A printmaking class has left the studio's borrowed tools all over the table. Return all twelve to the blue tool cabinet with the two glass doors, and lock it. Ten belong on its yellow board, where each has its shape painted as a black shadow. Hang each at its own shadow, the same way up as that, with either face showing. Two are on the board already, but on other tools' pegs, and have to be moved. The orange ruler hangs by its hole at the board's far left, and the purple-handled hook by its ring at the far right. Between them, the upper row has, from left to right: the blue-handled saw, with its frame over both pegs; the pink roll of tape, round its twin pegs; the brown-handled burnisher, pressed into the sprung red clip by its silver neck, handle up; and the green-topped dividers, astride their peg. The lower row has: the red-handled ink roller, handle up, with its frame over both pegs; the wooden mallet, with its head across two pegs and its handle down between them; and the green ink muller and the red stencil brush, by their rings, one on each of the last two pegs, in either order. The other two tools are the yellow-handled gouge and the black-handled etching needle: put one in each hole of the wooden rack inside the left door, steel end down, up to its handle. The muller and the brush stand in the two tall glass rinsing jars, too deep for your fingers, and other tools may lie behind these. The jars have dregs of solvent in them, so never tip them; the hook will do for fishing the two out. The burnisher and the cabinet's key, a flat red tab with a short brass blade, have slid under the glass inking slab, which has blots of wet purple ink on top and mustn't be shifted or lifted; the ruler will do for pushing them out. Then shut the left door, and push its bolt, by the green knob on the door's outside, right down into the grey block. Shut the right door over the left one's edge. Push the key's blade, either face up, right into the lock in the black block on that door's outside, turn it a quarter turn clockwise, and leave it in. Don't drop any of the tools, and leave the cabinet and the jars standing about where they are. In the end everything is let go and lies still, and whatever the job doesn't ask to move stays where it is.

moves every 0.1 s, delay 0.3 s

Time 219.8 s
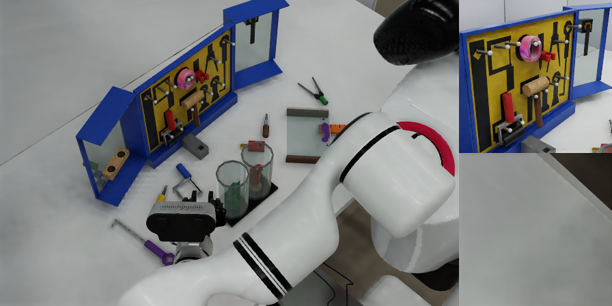C552 R592757462445584503490497400022e663639461 L486724402505542591600500495022e485639306

R519487497
R513478498
R504476502501498500490
R503479502502496499490
R487475502504490501490e502480500
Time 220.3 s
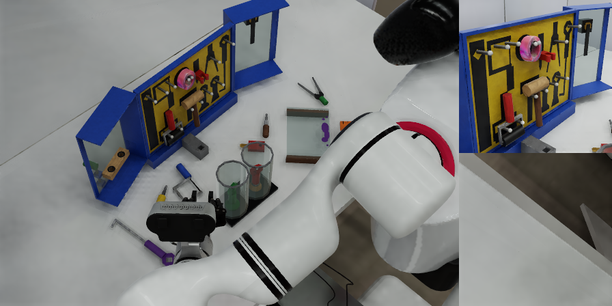C552 R601751464445583504492499400022e664631464 L486724402505542591600500495022e485639306

R474471504506485502490e498480503
R463470503509482501490
R456470502511482501490
R451472499512482502490
R453477497512483501490
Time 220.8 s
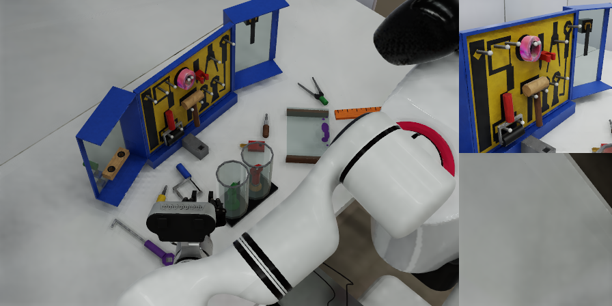C552 R591736465444583500512509401022e664622466 L486724402505542591600500495022e485639306

R449479494512483502490
R447479494513482502490
R445480493514482502490
R443480492516482502490
R442481489517481502490
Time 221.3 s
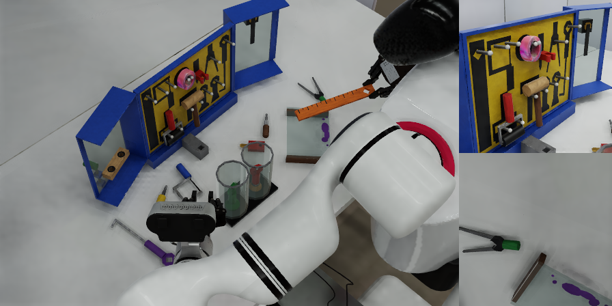C552 R565724465441581501541531414022e657627470 L486724402505542591600500495022e485639306

R441481488517481502490
R441483486518480501490
R441484486519480501490
R441485485521480501490e430510504
R442486483522479500490e429505497
